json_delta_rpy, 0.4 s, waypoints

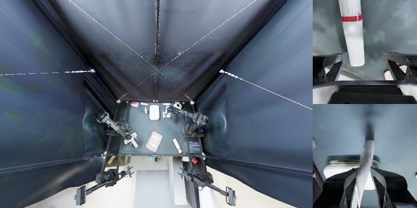R 182 -126 140, 5 23 -97, -100 1 -5, 20. L -159 260 86, -15 -19 -97, 64 -77 5, 60. Camera -226 8 1254, 44 -1 -90, 1 -100 2

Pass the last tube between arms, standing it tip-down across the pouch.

{"right": {"position": {"x": 5.0, "y": -5.8, "z": -11.1}, "rotation": {"roll": -1.5, "pitch": -0.5, "yaw": 0.5}, "grip": 0.00}, "left": {"position": {"x": -7.4, "y": 13.0, "z": -11.1}, "rotation": {"roll": 1.4, "pitch": 1.7, "yaw": 1.9}, "grip": 1.00}}
